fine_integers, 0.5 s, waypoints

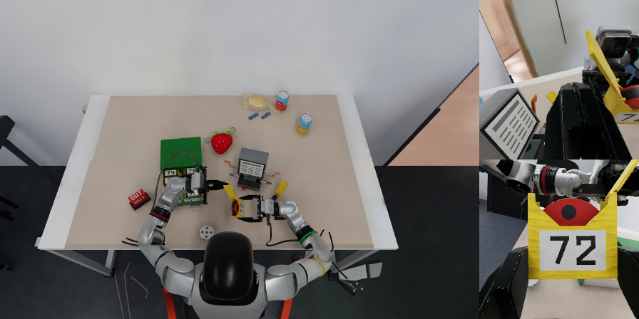R 249 -21 168, -6 100 5, 96 5 26, 62. L 306 34 233, 4 -99 10, -97 -6 -23, 0. Camera -108 -15 1107, 51 1 -86, 5 -100 2
24942,-2079,16804,-9882,-13834,-13843,6187,30589,3438,23289,10568,-12759,14609,0

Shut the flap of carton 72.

24949,-2071,16869,-9825,-13825,-13767,5752,30680,3518,23643,10408,-12928,14732,0
